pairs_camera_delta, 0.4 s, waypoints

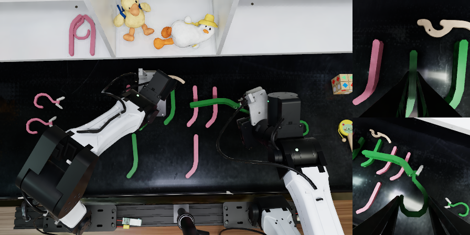R 189 7 777, -18 -25 95, 93 -35 8, 46. L -85 -49 906, -6 -16 99, 100 -1 6, 11. Camera 891, 1 -24 -97

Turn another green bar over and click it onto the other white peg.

R: position x=+0 y=+0 z=+0 grip=-46 | L: position x=+5 y=-13 z=-36 rotation rx=-8.0 ry=+10.4 rz=-14.6 grip=-11
